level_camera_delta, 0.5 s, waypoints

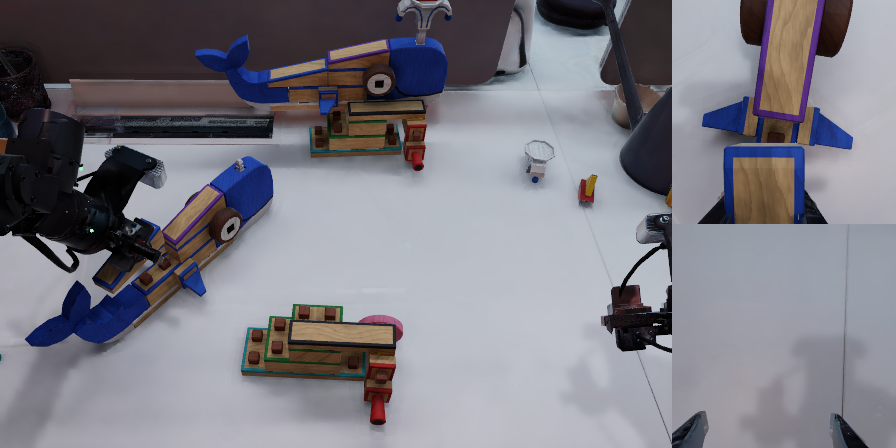R 341 540 333, -6 82 57, 100 0 10, 60. L -244 582 450, 24 88 42, 87 0 -49, 31. Camera 707, 1 77 64, 100 -1 0

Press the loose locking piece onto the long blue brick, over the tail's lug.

R500500500500500500499 L503526506503517499487
